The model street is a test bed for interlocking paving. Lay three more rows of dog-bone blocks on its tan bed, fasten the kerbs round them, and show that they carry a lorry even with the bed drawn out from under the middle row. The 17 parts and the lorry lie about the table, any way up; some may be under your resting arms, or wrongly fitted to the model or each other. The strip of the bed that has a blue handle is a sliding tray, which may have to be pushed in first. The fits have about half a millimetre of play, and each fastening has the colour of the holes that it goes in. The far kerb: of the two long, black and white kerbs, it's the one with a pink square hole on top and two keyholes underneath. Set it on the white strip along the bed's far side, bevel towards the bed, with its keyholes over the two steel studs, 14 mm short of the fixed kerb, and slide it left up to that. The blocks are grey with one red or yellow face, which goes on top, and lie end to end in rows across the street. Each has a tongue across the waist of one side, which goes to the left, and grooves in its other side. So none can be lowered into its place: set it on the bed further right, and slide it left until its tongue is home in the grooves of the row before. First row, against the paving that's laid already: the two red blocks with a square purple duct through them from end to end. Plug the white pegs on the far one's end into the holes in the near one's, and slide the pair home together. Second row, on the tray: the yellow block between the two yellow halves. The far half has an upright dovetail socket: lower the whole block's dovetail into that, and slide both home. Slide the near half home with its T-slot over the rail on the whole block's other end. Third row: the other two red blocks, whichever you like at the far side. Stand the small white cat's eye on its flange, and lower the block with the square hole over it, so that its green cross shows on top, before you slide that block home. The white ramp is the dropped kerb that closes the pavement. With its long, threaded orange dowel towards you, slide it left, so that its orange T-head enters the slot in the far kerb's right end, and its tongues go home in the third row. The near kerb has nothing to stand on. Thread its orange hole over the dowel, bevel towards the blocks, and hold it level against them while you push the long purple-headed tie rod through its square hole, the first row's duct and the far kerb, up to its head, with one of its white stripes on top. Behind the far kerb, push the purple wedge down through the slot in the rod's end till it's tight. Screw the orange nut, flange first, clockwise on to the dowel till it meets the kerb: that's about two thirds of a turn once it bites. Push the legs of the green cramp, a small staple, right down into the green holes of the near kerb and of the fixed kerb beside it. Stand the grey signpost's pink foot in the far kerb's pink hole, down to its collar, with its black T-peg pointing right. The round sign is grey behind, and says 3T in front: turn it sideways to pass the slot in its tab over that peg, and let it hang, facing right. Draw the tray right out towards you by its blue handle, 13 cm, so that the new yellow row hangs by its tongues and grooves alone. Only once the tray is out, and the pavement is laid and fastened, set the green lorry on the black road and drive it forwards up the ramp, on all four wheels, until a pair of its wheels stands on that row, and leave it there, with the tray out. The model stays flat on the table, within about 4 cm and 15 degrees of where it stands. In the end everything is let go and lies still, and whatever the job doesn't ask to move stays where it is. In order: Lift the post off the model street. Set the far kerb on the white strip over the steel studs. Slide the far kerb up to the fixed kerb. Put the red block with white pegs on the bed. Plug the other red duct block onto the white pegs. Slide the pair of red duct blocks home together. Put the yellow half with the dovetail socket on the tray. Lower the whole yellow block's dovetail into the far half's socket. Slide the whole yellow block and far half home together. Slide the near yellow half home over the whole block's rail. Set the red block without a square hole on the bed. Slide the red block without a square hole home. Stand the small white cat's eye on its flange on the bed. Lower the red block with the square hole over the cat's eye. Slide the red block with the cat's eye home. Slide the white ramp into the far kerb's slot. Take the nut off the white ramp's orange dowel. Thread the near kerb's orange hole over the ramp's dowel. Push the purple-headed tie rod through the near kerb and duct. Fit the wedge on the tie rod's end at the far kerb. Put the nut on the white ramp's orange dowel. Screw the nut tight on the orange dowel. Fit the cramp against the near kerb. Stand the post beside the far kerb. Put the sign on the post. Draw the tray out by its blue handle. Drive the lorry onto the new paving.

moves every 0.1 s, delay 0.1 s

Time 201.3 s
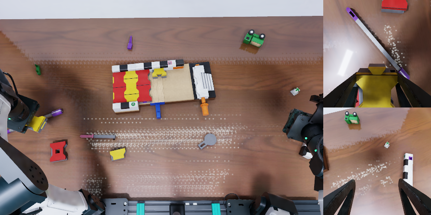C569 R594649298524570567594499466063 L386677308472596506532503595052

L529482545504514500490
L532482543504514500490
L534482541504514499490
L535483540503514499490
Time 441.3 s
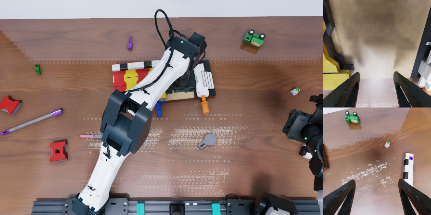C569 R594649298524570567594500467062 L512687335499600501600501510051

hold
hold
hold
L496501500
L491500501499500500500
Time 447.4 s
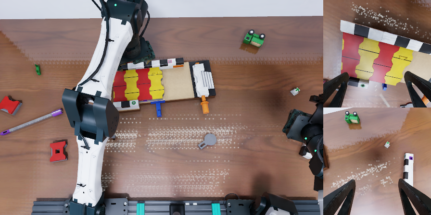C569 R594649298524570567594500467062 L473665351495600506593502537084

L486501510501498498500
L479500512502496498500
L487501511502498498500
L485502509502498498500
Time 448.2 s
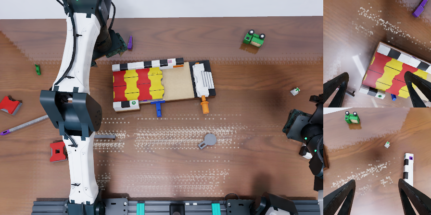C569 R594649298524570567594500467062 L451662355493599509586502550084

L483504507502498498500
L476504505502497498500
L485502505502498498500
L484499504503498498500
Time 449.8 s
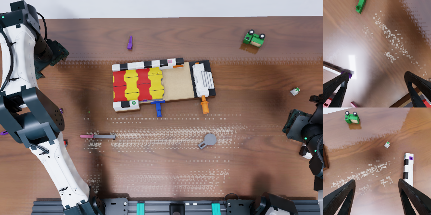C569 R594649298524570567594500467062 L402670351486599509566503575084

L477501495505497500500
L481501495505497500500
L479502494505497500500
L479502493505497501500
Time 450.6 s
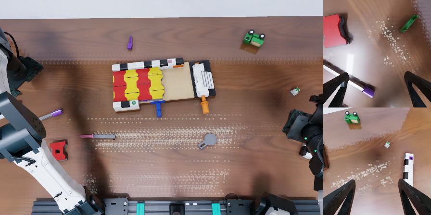C569 R594649298524570567594500467062 L379677339481598509552503585084

L481502489504497501500
L482502490504497501500
L485501490504498501500
L492498498504500501500
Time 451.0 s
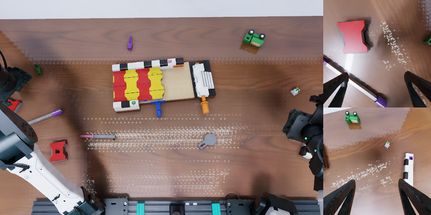C569 R594649298524570567594500467062 L370680331479597507545503589084

L496497500504501501500
L498496503505501501500
L497497502505501501500
L497496502504501501500
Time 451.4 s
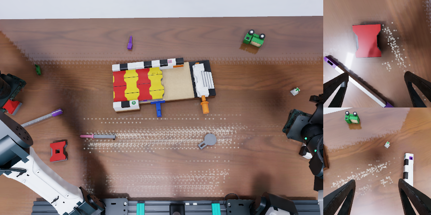C569 R594649298524570567594500467062 L365682327477597507541503591084

L499496504504501500500
L500495507504502500500
L500495508505502501500
L501495508505502501500
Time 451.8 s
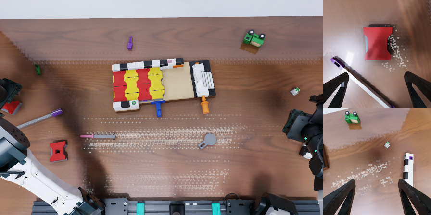C569 R594649298524570567594500467062 L362683323477597506538504592084

L501496507504502500500
L502494509504503500500
L503494512504503501500
L505494513504504501500
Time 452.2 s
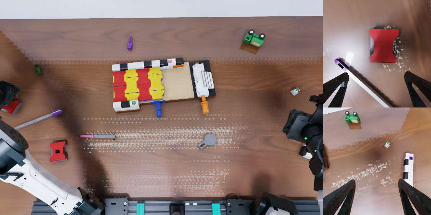C569 R594649298524570567594500467062 L361683321476597505537504593084

L506494514504504500500
L507494514504504500500
L507493515505503500500
L507493515505503500500
L507493515505503500500
L506493515505503500500
L506493515505503500500
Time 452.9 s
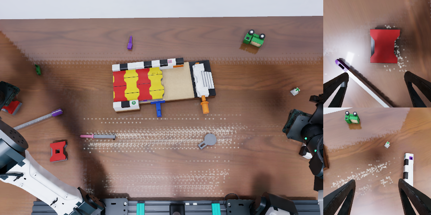C569 R594649298524570567594500467062 L360684321476597506537504593084

L507494513504503500500
L507495513504503500500
L507495513504503499500
L508495512503503499500
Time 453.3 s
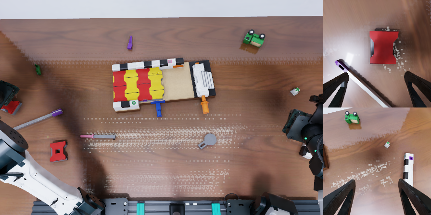C569 R594649298524570567594500467062 L360683322475597506537503593084

L508495513503503499500
L508495513503503499500
L507495512503503499500
L507495512503503499500
L507495512503503499500
L507495513503503499500
L507496512503503499500
L506495511503503499500
L506495511503503499500
L506495511503503499500
L506495511503503499500
L506495511503503499500
L505495510503502500500
L503495509503502500500
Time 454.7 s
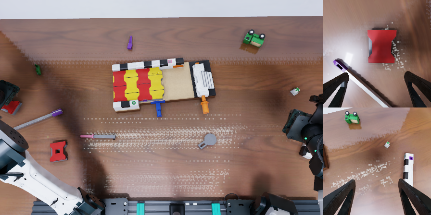C569 R594649298524570567594500467062 L361683322476597507538502593084

L501495506
L499496505
L498495504
L498496504
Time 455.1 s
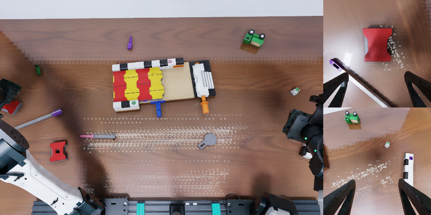C569 R594649298524570567594500467062 L362683323477597509539501592084

L498496504
L498496503
L498496504
L498496503
L498496503
L498496504
L498496503
L495505504
L493514505502500503500
L494515504
L498523498
L499527496497500499500
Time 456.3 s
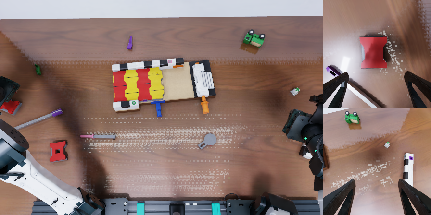C569 R594649298524570567594500467062 L360683326474596513539498592084

L498528496497500499500
L500532494496500497500
L500533493495500497500
L500535493495500497500
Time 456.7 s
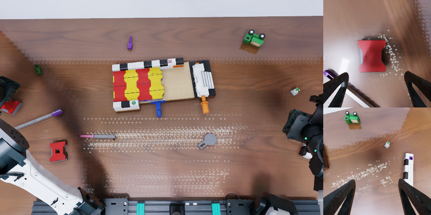C569 R594649298524570567594500467062 L359684327472595515540497592084

L502535492494499496500
L502536492494499496500
L501536493495499496500
L500536493495499496500
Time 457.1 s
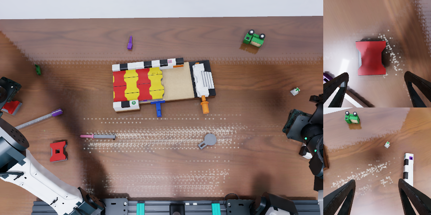C569 R594649298524570567594500467062 L358686328472595515540497591084

L501534492495499496500
L502532492495499496500
L502529492495499497500
L503528491495499496500
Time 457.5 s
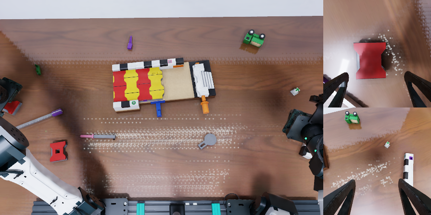C569 R594649298524570567594500467062 L358688328472595515540497591084

L503528491495499496500
L503528491495499496500
L503528491495499496500
L503528491495499496500
L503528491495499496500
L502524492496499497500
L500514494497499499500
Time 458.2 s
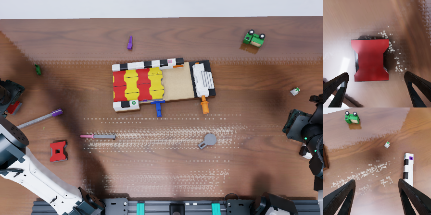C569 R594649298524570567594500467062 L359693327474596513540499592084

L498504497
L497500498
L497500498
L497500498
L497500498
L497500498
L497500498
L497500498
L497500498
L497500498
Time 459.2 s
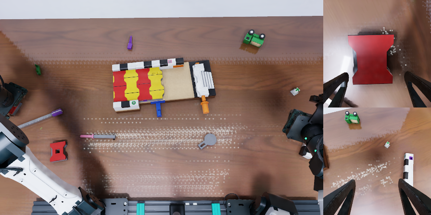C569 R594649298524570567594500467062 L359695326475596511540500592084

L498500499
hold
hold
hold
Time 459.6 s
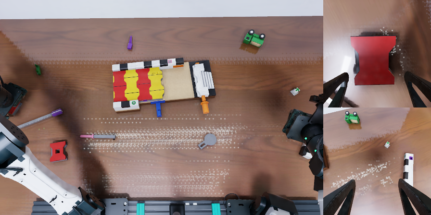C569 R594649298524570567594500467062 L359695326474596511540501592084

L500500500500500499460
L500500500500500499460
L500500501501500500460
L500500501501500500460
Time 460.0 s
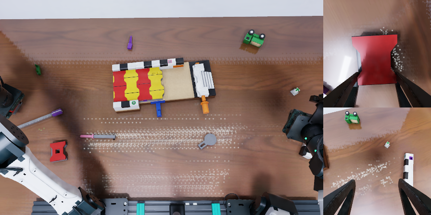C569 R594649298524570567594500467062 L359695326474596511540501592052

L500500500500500499460
L501500500500500499460
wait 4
L501482500
L501464500
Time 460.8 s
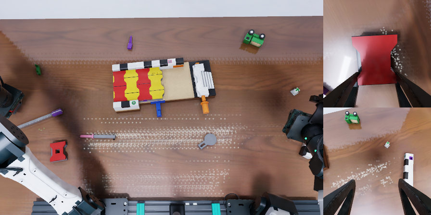C569 R594649298524570567594500467062 L359695326474596510540501592052

L498444504
L492427511505500504490
L502423523508503506490
L515426532508506506490
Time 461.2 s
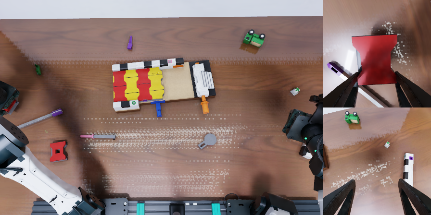C569 R594649298524570567594500467062 L360685324480598504540504592052

L528442535507509505490
L535454543508511506490
L538465540507510504490
L526468526507506504490
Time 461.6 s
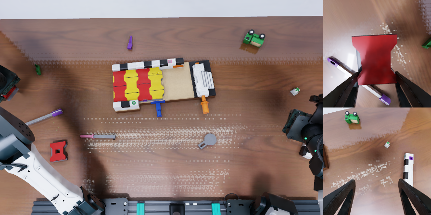C569 R594649298524570567594500467062 L368674332479597507548504588052

L524470525507505504490
L529473526507506503490
L536472531507508503490
L530472526507507503490
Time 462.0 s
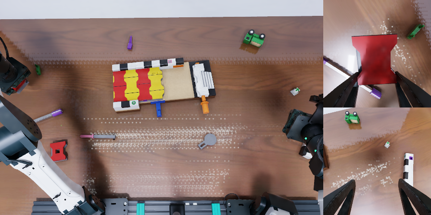C569 R594649298524570567594500467062 L376673339479597509554503584052

L531472525507507503490
L533473524506507503490
L538473526506508502490
L531473523507506502490
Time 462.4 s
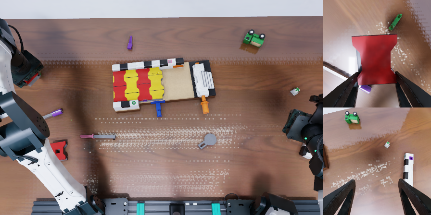C569 R594649298524570567594500467062 L386672345480597511560503580052

L532476522506506502490
L535478521506506502490
L540478523506508502490
L533479519505506502490
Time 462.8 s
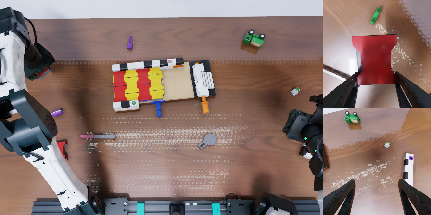C569 R594649298524570567594500467062 L396670350481597514566503575052

L534479518506506502490
L536480517505507501490
L541481518505508501490
L533481516505506501490
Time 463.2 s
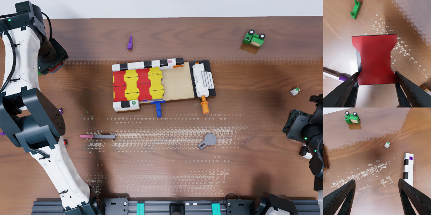C569 R594649298524570567594500467062 L407669354482597516572502569052

L535483515505506501490
L538484513504507501490
L543485513504508501490
L536485512504506501490
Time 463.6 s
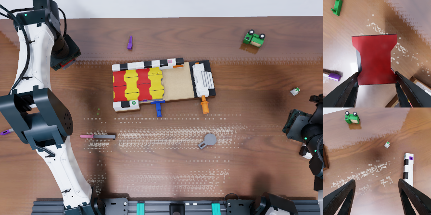C569 R594649298524570567594500467062 L417668357483597518577502564052

L536485511504506501490
L538485510504506500490
L543486510504507500490
L535488509504506500490
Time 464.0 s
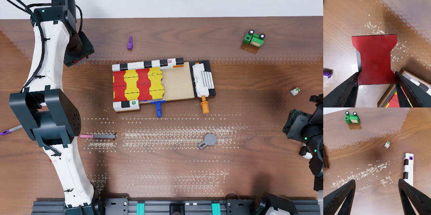C569 R594649298524570567594500467062 L428667359484597520582502558052

L537489507503507500490
L540489506503507500490
L545489506503508500490
L537490506503506500490
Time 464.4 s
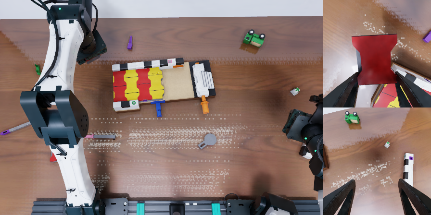C569 R594649298524570567594500467062 L439666360486597521586501551052

L538491504503506500490
L540491502503506500490
L545490501503507500490
L537490501503506500490
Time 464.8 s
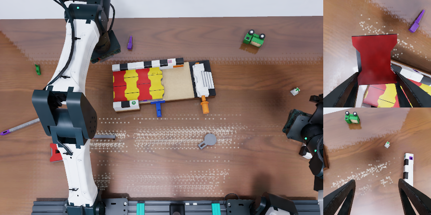C569 R594649298524570567594500467062 L451666361488597522590501545052

L538489500503507500490
L539490499503507500490
L544489498503508500490
L536490499503506500490
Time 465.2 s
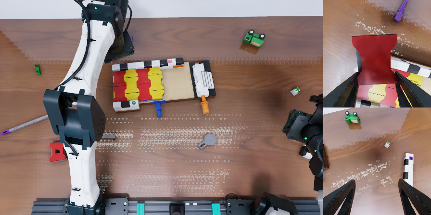C569 R594649298524570567594500467062 L462665359489597523593501537052

L537491497503506500490
L539491495503506500490
L544490493503507500490
L536490495503506499490
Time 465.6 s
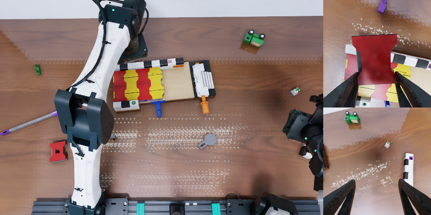C569 R594649298524570567594500467062 L473665358491597524595501530052

L537490494503506499490
L538490491503507499490
L543490489503508499490
L536490491503506499490
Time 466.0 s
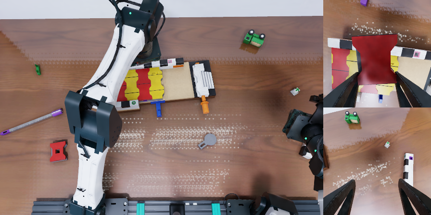C569 R594649298524570567594500467062 L484665355493597524597501523052

L537491490503506499490
L538492488503507499490
L542493485503508499490
L545502484502508499490
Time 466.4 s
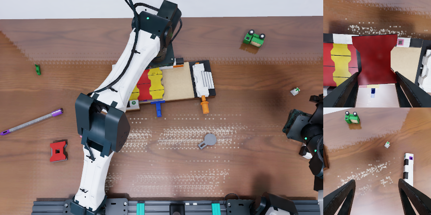C569 R594649298524570567594500467062 L495665351495597525599501515052

L543511484502508499490
L534516487502506499490
L519523488500503501490
L510521493
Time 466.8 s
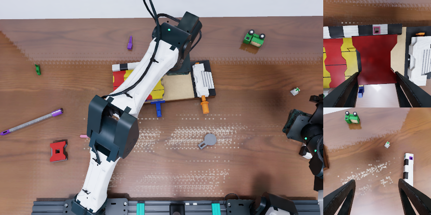C569 R594649298524570567594500467062 L507670347498597526600500506052

L505518495
L504513495
L504504496
L505500497503501499490
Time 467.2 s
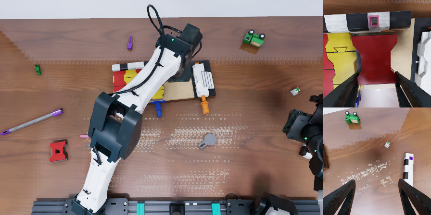C569 R594649298524570567594500467062 L507679345497597524600501506052

L506498498504501499490
L505498497503501499490
L506495497503501499490
L506495498503501499490
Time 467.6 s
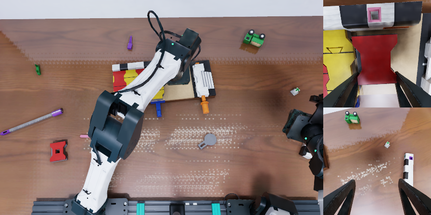C569 R594649298524570567594500467062 L507683345497597524600502506052

L506495498503501499490
L506496498503501499490
L507494498503501499490
L506492498503501499490
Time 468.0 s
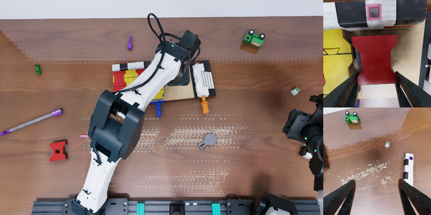C569 R594649298524570567594500467062 L507685345497597524600501506052

L507491498503501499490
L506490498503501499490
L507490498503501499490
L507490498503501499490
L507489498503501499490
L506490498503501499490
L507489498503501499490
L506489498503501499490
L507489498503501499490
L507489498503501499490
L507489498503501499490
L509484498505501498490
L511479498506501498490
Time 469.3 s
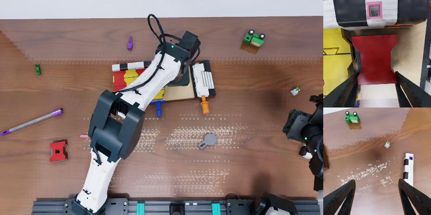C569 R594649298524570567594500467062 L507686345497597524600501506052

L509479498506501498490
L507477500506500498490
L505478500505500498490
L505478501505500498490
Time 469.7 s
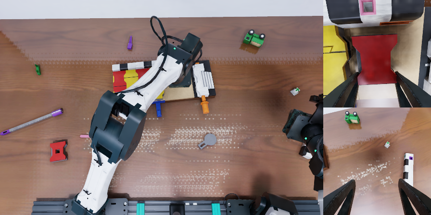C569 R594649298524570567594500467062 L508686344497597525600502506052

L503481501504500498490
L502483501504500498490
L501485502503500498490
L500488502502500499490
L501487501
L502487501
L502487501
L502487501
L502487501
L502487501
L502487502503500498490
L502487502503500498490
L502488502503500498490
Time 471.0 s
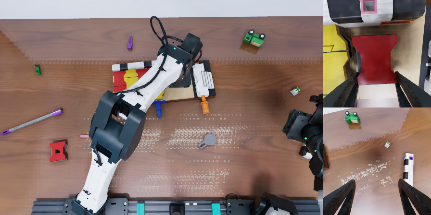C569 R594649298524570567594500467062 L508686344497597525600502506052

L502489502
L502491501
L502491501
L501491501
L501492501
L502492501
L501492501
L501492501
L501492501
L501492501
L501492501
L501492501
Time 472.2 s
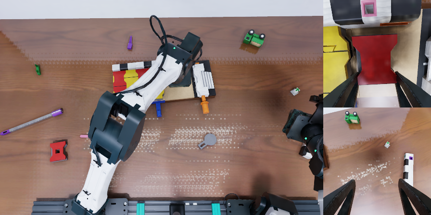C569 R594649298524570567594500467062 L508685344497597526600501506052

L501494501
L501498500
hold
L500503499
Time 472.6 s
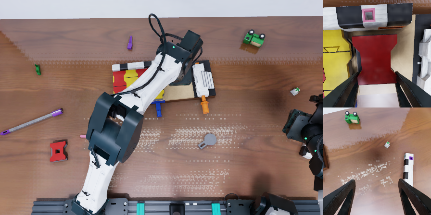C569 R594649298524570567594500467062 L508682345499596528600500506052

L500502499
L500502499
L500502499
L500502499
L500502500
L500502500
L500502500
L500505501
L500508502
L500509502
L498512501
L498515502
